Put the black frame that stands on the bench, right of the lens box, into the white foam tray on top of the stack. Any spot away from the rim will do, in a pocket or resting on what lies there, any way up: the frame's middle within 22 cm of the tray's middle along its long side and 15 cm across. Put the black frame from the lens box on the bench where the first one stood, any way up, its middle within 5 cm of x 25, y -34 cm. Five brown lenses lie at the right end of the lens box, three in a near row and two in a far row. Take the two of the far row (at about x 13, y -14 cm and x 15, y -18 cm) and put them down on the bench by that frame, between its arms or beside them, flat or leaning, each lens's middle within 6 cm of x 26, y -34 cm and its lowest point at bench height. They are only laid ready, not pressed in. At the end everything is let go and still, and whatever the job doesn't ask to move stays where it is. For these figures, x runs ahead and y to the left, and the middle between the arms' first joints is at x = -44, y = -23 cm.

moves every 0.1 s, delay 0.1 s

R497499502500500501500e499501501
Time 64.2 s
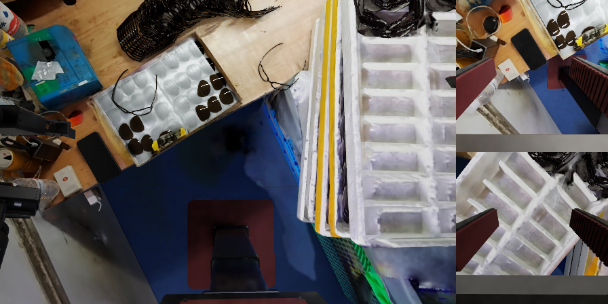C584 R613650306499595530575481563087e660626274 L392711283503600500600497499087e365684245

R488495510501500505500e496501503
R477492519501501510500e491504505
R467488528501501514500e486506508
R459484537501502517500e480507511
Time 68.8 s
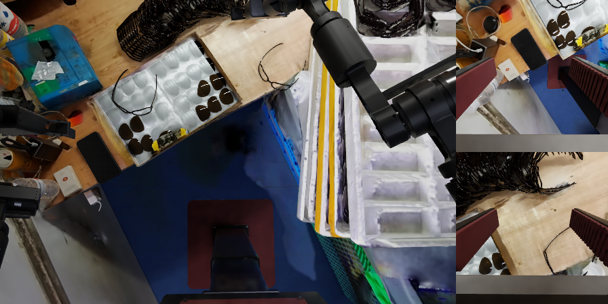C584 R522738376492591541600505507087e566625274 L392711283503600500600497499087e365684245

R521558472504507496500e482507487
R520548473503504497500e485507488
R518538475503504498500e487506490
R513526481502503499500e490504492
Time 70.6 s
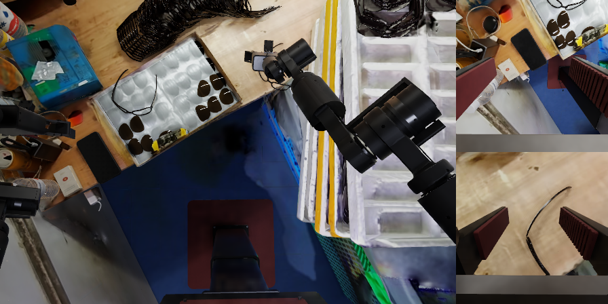C584 R532772363503587549600500494064e558637266 L392711283503600500600497499087e365684245

R499507500500500500488
R499509500500500500488
R500507501500500500489
R501505500500500500488
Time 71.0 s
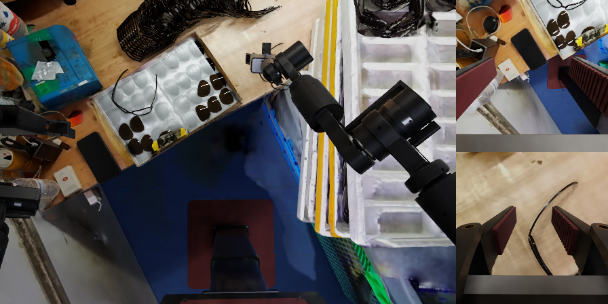C584 R531775363503587549600500495045e559641266 L392711283503600500600497499087e365684245

R500504500500500500492
R500503500500500500488
R500501500500500500488
R500500500500500500488
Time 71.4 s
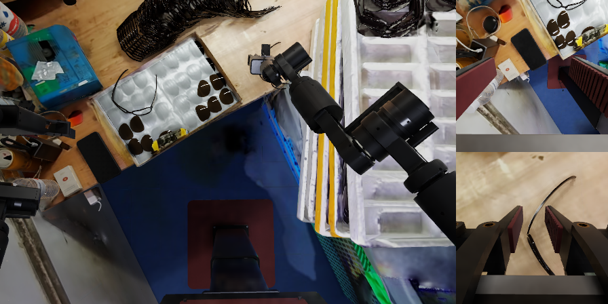C584 R531777362502587549600500495026e560643266 L392711283503600500600497499087e365684245

R500500501500500500488
R500500500500500500490
R500500500500500500492
R500500500500500500495
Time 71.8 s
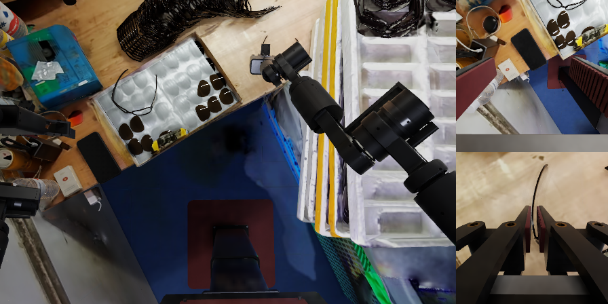C584 R531777362502587549600500495007e560643266 L392711283503600500600497499087e365684245

R500500500500500500495
R500500500500500500495
R500500500500500500495
R496496500500500500504
R492493500
R491492500
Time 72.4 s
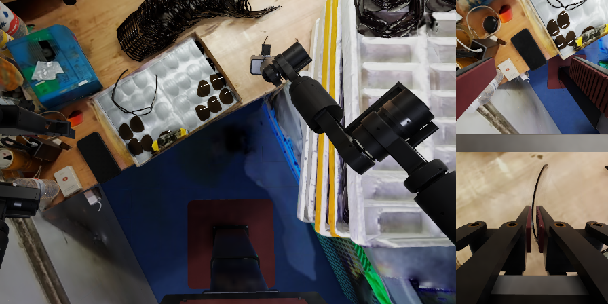C584 R531776362503587549600500495006e560643266 L392711283503600500600497499087e365684245

R490492500
R490492500
R490492501
R494495500
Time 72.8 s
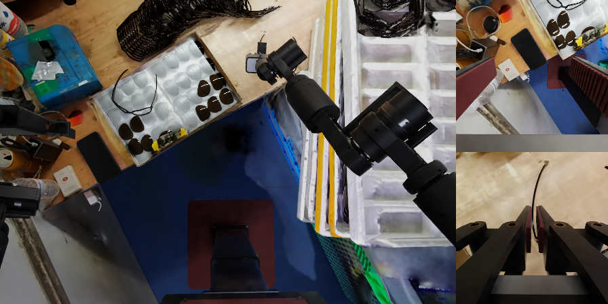C584 R527773362503587549600500495006e559642265 L392711283503600500600497499087e365684245

R498498500
hold
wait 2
R500497501e500499500
R500486504500501499500e497491500
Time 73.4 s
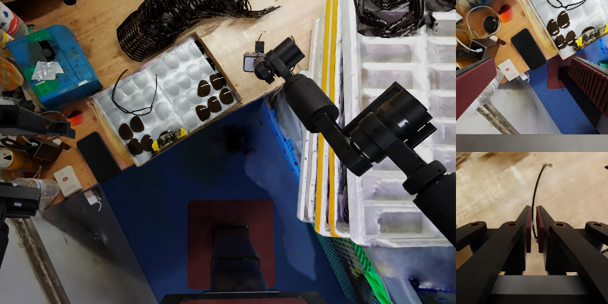C584 R526772363503587549600500495006e558641265 L392711283503600500600497499087e365684245

R500472507501502498500e494479501
R500458507501502498500e490466500
R498446505501501498500e488455497
R495436502501502498500e487447493
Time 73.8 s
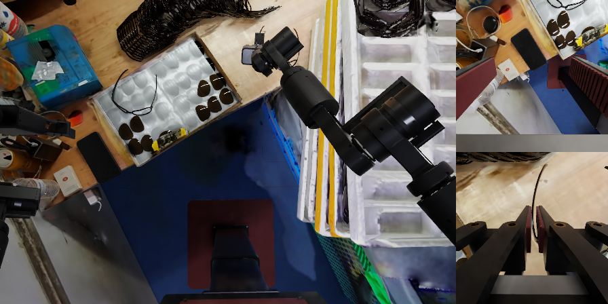C584 R525759364506587549600497493006e555631264 L392711283503600500600497499087e365684245

R494429495500501497500e488441489
R491423486500500497500e489434482
R489422475500499497500e491430475
R488421465499498497500e495429468
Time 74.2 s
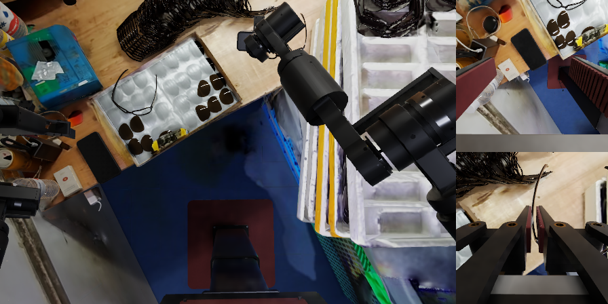C584 R524730360511586549599492492006e551606259 L392711283503600500600497499087e365684245

R489423456499496497500e499430461
R489424450500495496500e502432454
R491430444500494495500e506438449
R495437440500492495500e510444446
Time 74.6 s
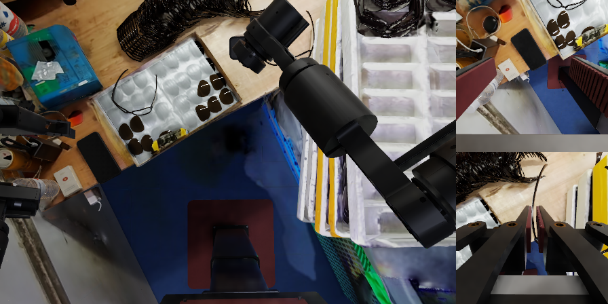C584 R520700341513586549599486497006e551578243 L392711283503600500600497499087e365684245

R500445439500491494500e513452445
R502450442501491494500e515459446
R506460448502492494500e515468450
R507466455502493494500e514476455
